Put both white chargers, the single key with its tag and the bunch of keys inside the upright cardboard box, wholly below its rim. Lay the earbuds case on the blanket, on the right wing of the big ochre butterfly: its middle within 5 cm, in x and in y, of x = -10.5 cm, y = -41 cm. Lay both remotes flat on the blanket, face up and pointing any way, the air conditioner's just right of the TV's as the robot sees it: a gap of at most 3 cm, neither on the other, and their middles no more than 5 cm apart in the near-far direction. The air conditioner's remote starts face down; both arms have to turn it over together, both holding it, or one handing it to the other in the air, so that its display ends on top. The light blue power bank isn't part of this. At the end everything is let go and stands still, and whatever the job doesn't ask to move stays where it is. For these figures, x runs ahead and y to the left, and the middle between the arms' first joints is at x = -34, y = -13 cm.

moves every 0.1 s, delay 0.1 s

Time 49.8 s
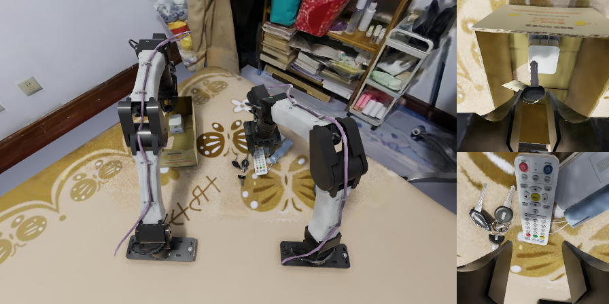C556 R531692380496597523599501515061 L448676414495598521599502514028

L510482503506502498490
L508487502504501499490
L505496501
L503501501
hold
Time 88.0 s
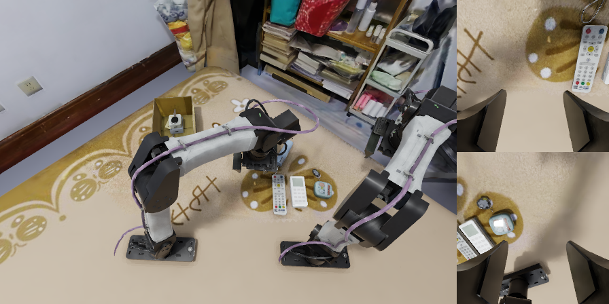C556 R613658352518591537590501455071 L517672351499593537600503495070

L429462501507506497500
L428465498505506498500
L428467494504508499500
L428469490502509499500
L433472487501510500500
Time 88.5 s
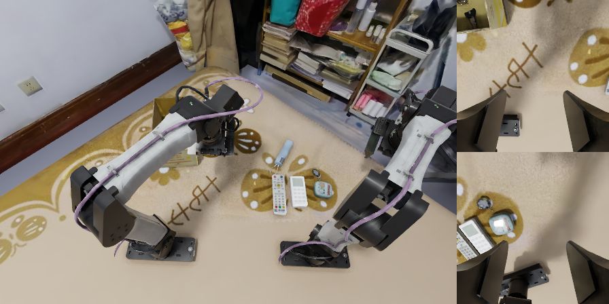C556 R613658352518591537590501455071 L487658357501588547600500498070

L439474486501511499500
L458480486500512499500
L473482487501513498500
L493484489502513497500
L502485491503510495500
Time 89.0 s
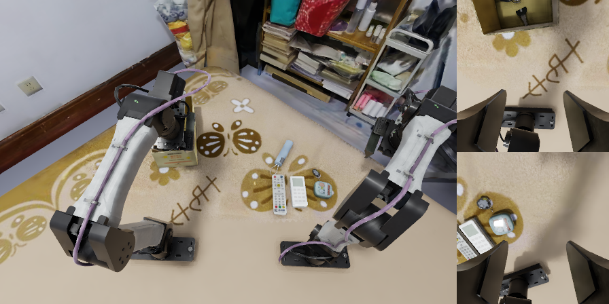C556 R613658352518591537590501455071 L463653356498589546600504496070

L507485492504508495500
L507485493504505495500
L507485493505504495500
L507485494505503495500
L506488494504502495500
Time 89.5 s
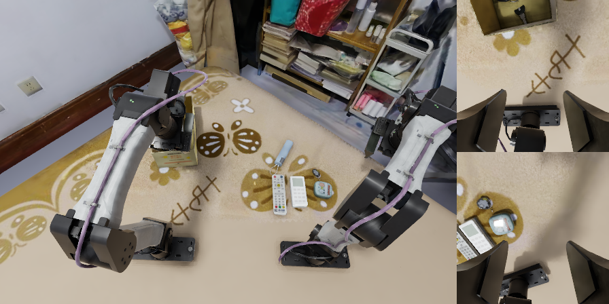C556 R613658352518591537590501455071 L463652355501589545599503490070

L504493496502502497500
L503498498
L501501500
hold
hold
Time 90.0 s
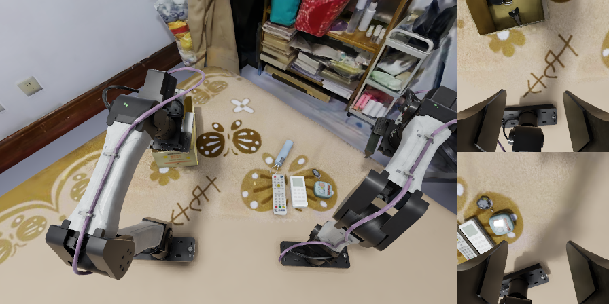C556 R613658352518591537590501455071 L464649353506588548599500488070

hold
hold
hold
hold
hold
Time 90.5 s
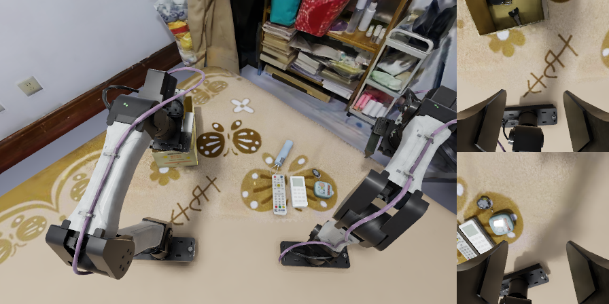C556 R613658352518591537590501455071 L464649353506588548599500488070

hold
hold
hold
hold
hold
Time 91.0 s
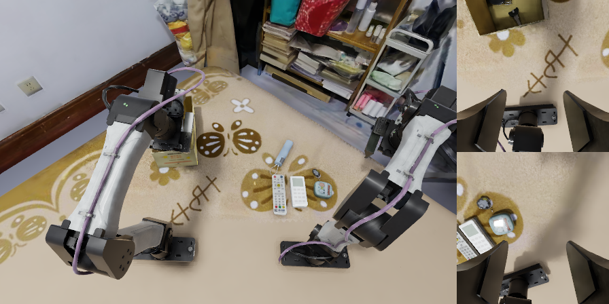C556 R613658352518591537590501455071 L464649353506588548599500488070

hold
hold
hold
hold
hold
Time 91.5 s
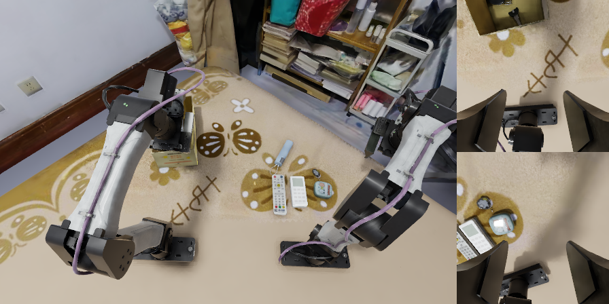C556 R613658352518591537590501455071 L464649353506588548599500488070

done
